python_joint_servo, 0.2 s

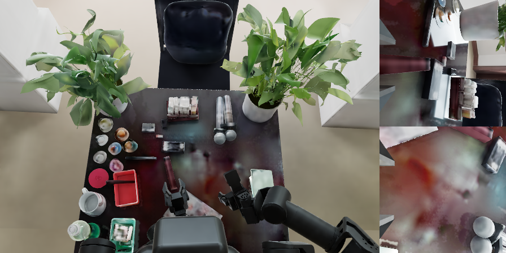R joints -4 -62 39 -137 -85 47 -50, 274 -161 114, 42 21 -88, 45 -89 0, 64. L joints 10 18 -54 -95 20 -7 67, 317 70 48, 88 24 -40, 26 -97 -2, 54. Camera 68 -10 1328, 37 1 -93, 0 -100 -1
right.servo_j([-0.064, -1.080, 0.677, -2.392, -1.485, 0.818, -0.866])
right.gripper.move(0.064)
left.servo_j([0.169, 0.311, -0.939, -1.659, 0.351, -0.129, 1.169])
left.gripper.move(0.054)

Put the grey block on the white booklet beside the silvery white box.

right.gripper.move(0.065)
left.servo_j([0.106, 0.403, -0.834, -1.904, 0.602, 0.174, 1.133])
left.gripper.move(0.081)
